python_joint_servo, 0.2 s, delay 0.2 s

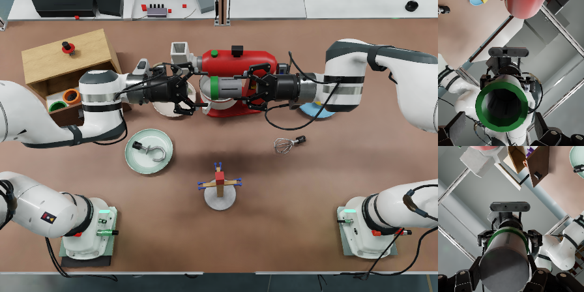R joints 9 -10 29 -145 122 111 -7, 332 -26 393, 0 100 1, -69 0 -73, 61. L joints -27 -15 -10 -150 -116 113 4, 323 56 399, -1 -100 -1, 70 -2 72, 89. Camera -106 22 1058, 36 1 -93, 0 -100 -1
right.servo_j([0.150, -0.175, 0.508, -2.538, 2.136, 1.937, -0.130])
right.gripper.move(0.061)
left.servo_j([-0.464, -0.256, -0.166, -2.613, -2.029, 1.965, 0.068])
left.gripper.move(0.089)

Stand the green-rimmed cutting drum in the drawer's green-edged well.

right.gripper.move(0.021)
left.servo_j([-0.479, -0.195, -0.189, -2.574, -2.098, 1.990, 0.101])
